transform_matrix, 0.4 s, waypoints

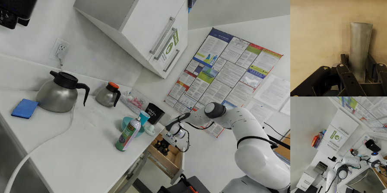R 514 -324 -148, -8 21 -97, 91 41 1, 35. Camera 73 659 381, 70 -70 -15, -54 -65 53
matrix: -0.398 0.914 -0.079 0.514 0.889 0.406 0.213 -0.324 0.227 0.014 -0.974 -0.148; gripper: 0.035

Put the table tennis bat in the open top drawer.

matrix: -0.390 0.917 -0.080 0.510 0.897 0.398 0.191 -0.326 0.208 0.002 -0.978 -0.154; gripper: 0.000
